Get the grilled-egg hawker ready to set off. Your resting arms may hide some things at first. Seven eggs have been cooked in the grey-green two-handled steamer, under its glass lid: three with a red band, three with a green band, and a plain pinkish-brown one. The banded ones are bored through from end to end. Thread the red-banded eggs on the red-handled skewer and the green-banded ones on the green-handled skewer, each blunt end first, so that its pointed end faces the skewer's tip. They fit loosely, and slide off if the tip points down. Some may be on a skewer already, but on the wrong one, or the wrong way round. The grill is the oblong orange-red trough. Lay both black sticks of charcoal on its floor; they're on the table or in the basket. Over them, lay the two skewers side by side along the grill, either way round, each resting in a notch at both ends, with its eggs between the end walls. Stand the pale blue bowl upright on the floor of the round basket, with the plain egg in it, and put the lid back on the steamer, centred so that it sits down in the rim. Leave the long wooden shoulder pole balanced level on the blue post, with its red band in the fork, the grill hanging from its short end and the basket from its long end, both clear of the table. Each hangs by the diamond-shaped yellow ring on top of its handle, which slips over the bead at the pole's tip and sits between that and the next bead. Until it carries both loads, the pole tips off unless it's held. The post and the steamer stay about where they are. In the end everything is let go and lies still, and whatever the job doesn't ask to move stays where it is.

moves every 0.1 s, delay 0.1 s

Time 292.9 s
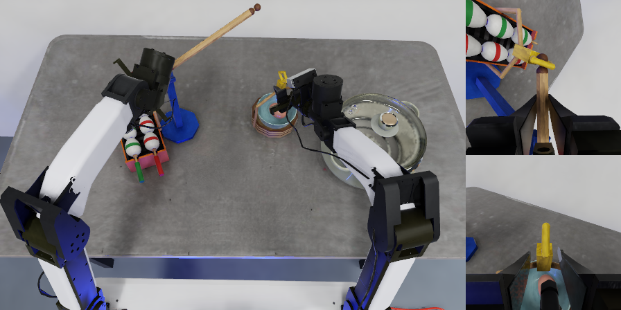C564 R533676391455541579587499550036 L444662374466569564445430546015

L499502499498500504490
L499502499498500504490
L499501499498500504490
L499501499498500504490
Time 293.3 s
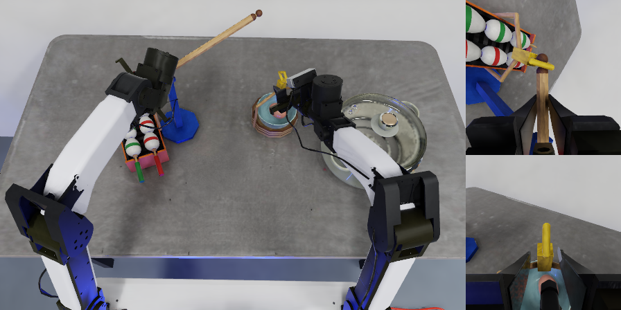C564 R532676391455541579587500550036 L443662374462569562449429547015

L499501499498500504490
L499502499498501504490
L499502499
L499502499
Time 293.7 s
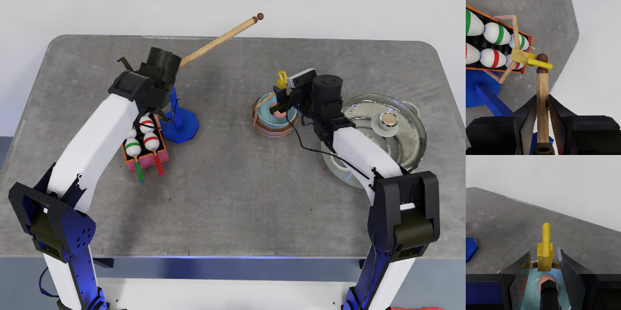C564 R532676391454541579587500550036 L444662374461568562450428548015

L499502499
L499502499
L499502499
L498502499
L499502499
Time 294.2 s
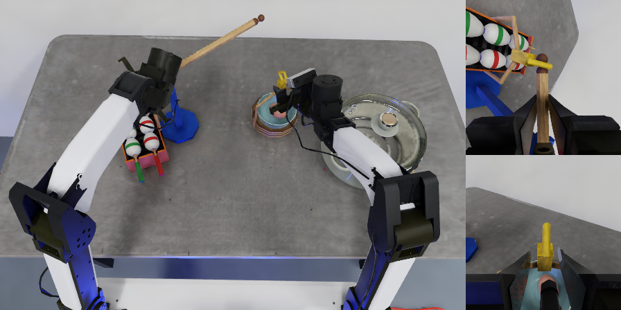C564 R532676391454541579587500550036 L444662374460568562451427549015

L499501500
L499501499
L498501499
L499502499
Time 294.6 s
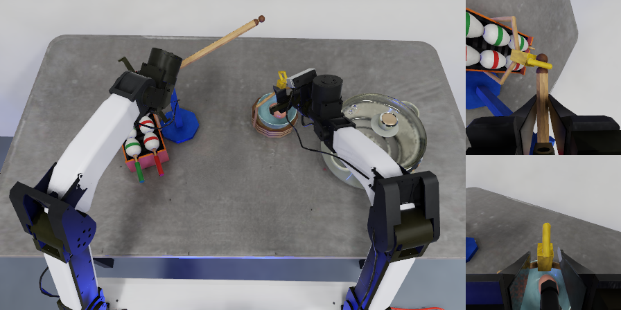C564 R532676391454541579587500550036 L444662374460568562452427549015

L499502500
L499501500
R500501500500500500464 L499501499499500500523
R500501500500500500464 L499502499499500500523
R500500500500500500479 L499501500500499499517
R500500500500500500483
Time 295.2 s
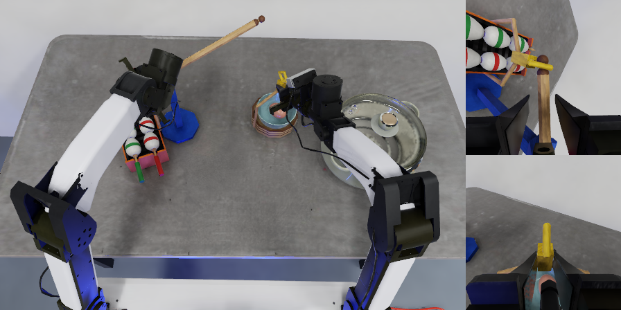C564 R532676391454541579587500550018 L443663374459568561453427550036

R500501500500500500482
R500500500500500500482
hold
R500490500 L504492492
R500480500 L509485485
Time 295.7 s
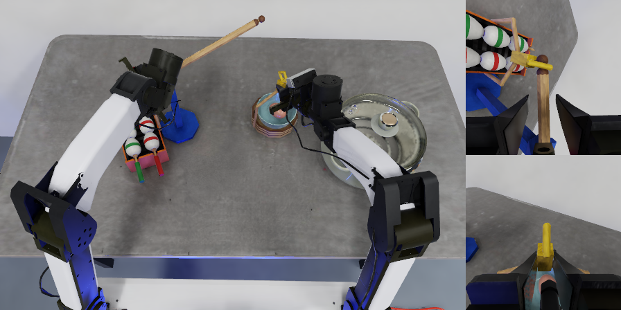C564 R532676390455542579587500550018 L443662373459568561452427549036

R498470507501501500490 L512477471
R495460515503502501490 L509473461
R492457521505503501490 L501480459500500500500
R492464522504503501490 L494489461
